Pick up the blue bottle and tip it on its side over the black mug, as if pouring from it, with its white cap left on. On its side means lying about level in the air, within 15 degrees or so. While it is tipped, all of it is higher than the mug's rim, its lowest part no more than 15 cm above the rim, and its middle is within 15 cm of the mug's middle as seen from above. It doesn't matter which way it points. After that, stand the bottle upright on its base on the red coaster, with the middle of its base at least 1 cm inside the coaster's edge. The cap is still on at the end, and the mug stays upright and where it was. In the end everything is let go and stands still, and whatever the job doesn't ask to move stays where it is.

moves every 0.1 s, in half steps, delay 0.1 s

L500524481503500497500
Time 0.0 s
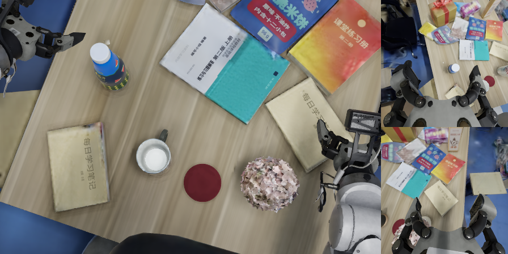C582 R581736288513557581599499486121e554734167 L439704333544559568584499446121e387714229

L498546463505500496500
L497550461503500497500e491508423
L496548461503498497500e492504420
L494556458505498496500
L498558456505500496500
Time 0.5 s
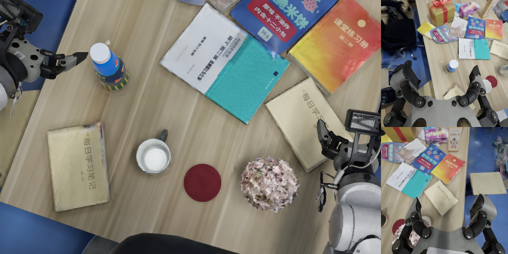C582 R581736288513557581599499486121e554734167 L439715324546553571584499446121e388717213

L496560457503498497500
L496562457505498496500
L499560458504500494500
L500564462503500495500
L501568464504498494500
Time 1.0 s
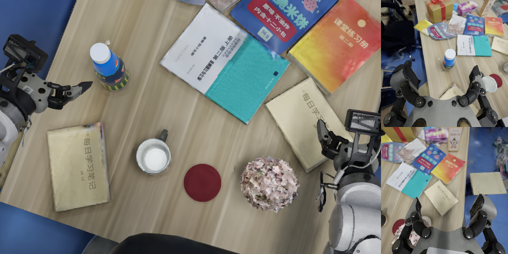C582 R581736288513557581599499486121e554734167 L439728315548547574584500446121e394718193

L501568466
L502572470503500495500
L503570478505500496500
L502572480501498496500
L504544486
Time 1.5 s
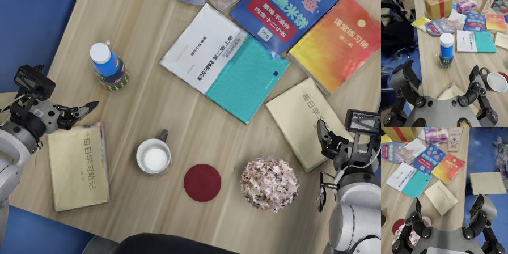C582 R581736288513557581599499486121e554734167 L440744310549541577585499447121e399716182

L504536494501500497500
L504532499
L504534499501500497500
L504524501
L504522501
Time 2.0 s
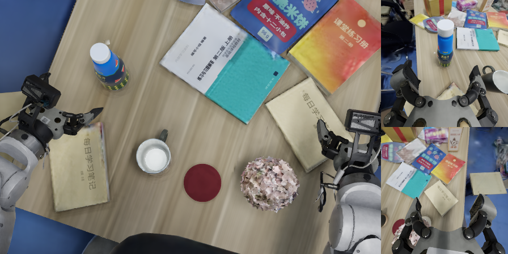C582 R581736288513557581599499486121e554734167 L440752309549539578585498447121e401716181

L504516501502500499500
L504514501
L503514501
L503512501501500497500
L503512501
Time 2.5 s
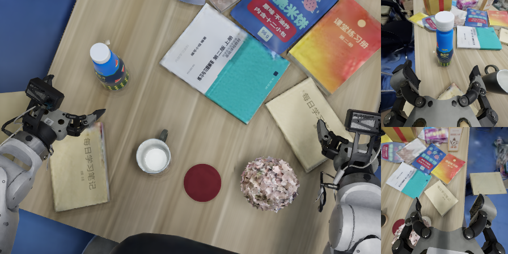C582 R581736288513557581599499486121e554734167 L441755309550537578585498447121e402717181

L503510501
L503504501
hold
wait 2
L512524517
L522546535
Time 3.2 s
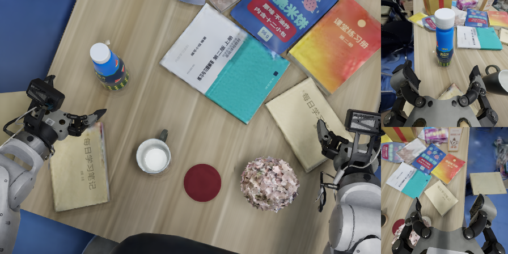C582 R581736288513557581599499486121e554734167 L441758310550537578585498447121e403719184

L523548539
L527532548
L531520555
L533510554
L522508539
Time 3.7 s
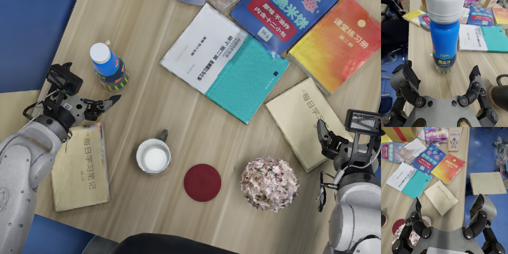C582 R581736288513557581599499486121e554734167 L449766322550537578585498447121e406724194

L517504532
L514502529
L515498527
L511500521
L508500516
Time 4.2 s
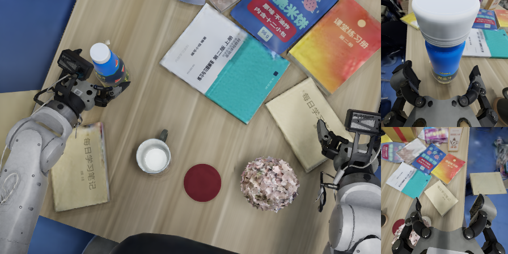C582 R581736288513557581599499486121e554734167 L453767328550537578585498447121e409727201

L506500513
L506500513
L506500513
L506500511
L506500511
